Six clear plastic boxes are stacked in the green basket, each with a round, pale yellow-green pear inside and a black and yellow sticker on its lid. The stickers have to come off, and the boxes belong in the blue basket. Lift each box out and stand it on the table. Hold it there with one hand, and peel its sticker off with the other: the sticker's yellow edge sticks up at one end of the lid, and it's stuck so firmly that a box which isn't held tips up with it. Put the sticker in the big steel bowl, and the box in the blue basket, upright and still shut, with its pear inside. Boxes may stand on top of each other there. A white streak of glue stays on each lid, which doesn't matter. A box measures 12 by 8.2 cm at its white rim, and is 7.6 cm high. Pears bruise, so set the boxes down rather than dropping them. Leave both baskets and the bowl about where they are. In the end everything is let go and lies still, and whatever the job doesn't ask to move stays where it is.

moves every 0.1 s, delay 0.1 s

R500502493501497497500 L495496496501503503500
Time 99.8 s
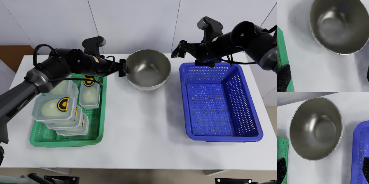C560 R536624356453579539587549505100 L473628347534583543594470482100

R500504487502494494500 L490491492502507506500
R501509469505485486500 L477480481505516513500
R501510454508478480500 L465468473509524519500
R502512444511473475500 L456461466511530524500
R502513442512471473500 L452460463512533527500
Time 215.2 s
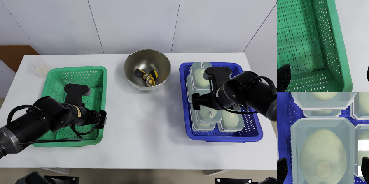C560 R557643319501597525600500497096 L451642309506594532598500481099

R499468477
R499477482
R498486489
R498491493
R498493495
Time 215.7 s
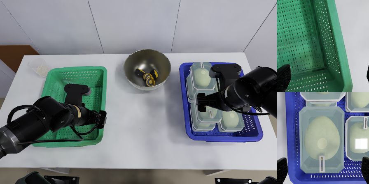C560 R557634313502597524600499498096 L451642309506594532598500481099

R498494496
R498494496
R498494496
R498495497
R499497498
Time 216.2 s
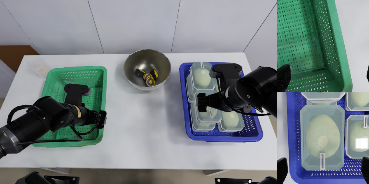C560 R556632312501597524600500498096 L451642309506594532598500481099

hold
hold
hold
hold
hold
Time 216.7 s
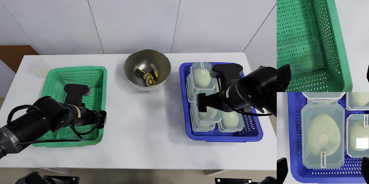C560 R556632312501597524600500497096 L451642309506594532598500481099

hold
hold
hold
hold
hold
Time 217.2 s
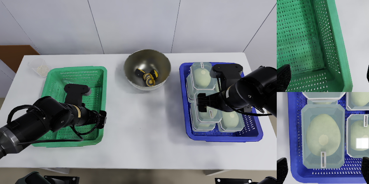C560 R556632312501597524600500497096 L451642309506594532598500481099

hold
hold
hold
hold
hold
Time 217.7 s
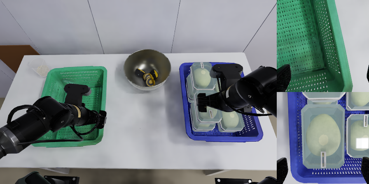C560 R556632312501597524600500497096 L451642309506594532598500481099

done
